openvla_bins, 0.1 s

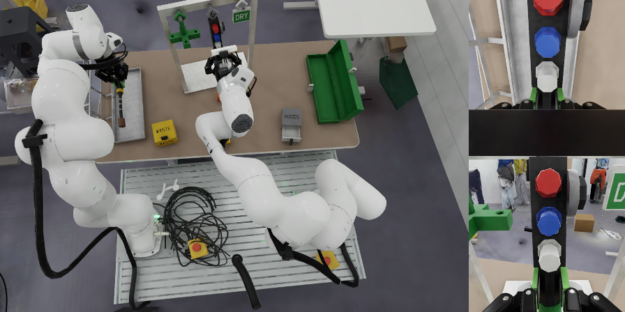R -58 -381 988, -25 -84 49, 97 -24 8, 25. L -497 -310 1166, 3 50 87, 98 -17 6, 25. Camera 1127, -1 -34 -94

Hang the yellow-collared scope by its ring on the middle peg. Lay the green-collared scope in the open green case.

128 129 127 128 128 128 0 128 128 128 128 128 128 0
